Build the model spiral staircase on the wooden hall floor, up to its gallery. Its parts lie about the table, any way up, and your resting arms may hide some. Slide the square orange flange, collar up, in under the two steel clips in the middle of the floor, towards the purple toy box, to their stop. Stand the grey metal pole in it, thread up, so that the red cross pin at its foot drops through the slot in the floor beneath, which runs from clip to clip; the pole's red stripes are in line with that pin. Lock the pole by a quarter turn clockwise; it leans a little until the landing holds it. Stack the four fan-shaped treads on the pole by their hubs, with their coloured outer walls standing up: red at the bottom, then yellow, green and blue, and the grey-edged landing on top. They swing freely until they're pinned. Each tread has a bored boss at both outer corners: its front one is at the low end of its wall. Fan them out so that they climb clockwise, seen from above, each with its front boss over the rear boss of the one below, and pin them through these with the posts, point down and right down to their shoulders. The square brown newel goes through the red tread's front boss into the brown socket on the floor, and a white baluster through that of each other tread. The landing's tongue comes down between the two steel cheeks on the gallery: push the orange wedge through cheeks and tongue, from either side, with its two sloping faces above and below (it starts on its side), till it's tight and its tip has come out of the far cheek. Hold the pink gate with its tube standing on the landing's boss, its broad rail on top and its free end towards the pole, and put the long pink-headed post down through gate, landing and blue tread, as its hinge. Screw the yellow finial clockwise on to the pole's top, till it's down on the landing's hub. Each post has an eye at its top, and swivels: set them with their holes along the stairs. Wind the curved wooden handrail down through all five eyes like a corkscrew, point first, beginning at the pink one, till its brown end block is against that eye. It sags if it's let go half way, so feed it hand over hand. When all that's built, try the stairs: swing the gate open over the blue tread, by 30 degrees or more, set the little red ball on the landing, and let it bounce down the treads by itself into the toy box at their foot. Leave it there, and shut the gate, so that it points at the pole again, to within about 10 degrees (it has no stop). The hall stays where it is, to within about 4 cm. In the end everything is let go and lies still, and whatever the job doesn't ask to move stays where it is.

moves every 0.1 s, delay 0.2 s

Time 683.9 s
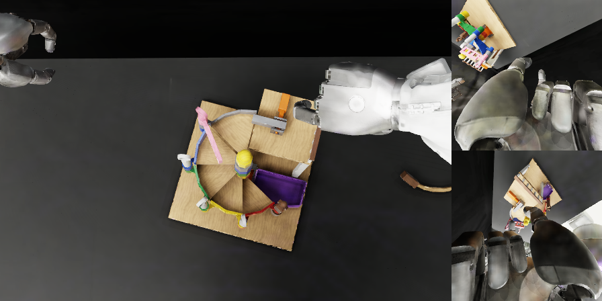C578 R531678303487594533591524466034e609615231 L420695330528596504490498599029e388647226

R508508505500502501500e501504500
R529531517501509502500e505514498
R560560526501518503500e509525494
R589586520501523502500e513533490
R611601502501525498500e514537484
R624604476500523495500e514536480
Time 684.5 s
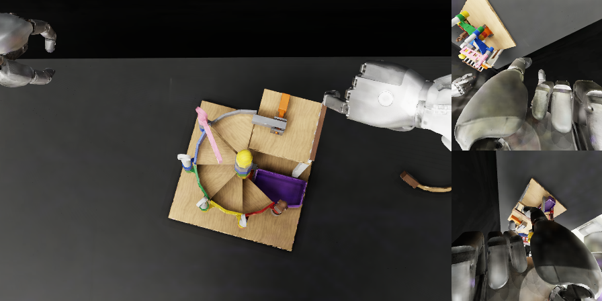C578 R554702312493592538580528447034e612623229 L420695330528596504490498599029e388647226

R624594452500519493500e513532477
R610574439499515491500e512525476
R584550442498510492500e509517480
R549526461498505496500e505510488
